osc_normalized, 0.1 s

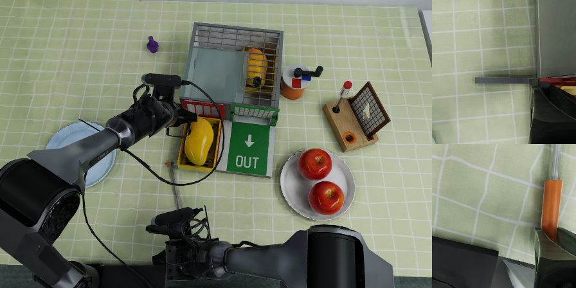R 75 69 14, 16 5 -99, 30 -95 0, 16. L 395 125 71, 48 -5 -88, -9 -100 0, 12. Camera -6 0 850, 38 2 -92, 4 -100 0

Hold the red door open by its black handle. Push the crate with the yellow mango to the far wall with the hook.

[-0.029, -0.002, 0.049, 0.004, 0.001, 0.000, 1.00, -0.002, -0.002, 0.002, 0.000, 0.000, 0.000, 0.95]
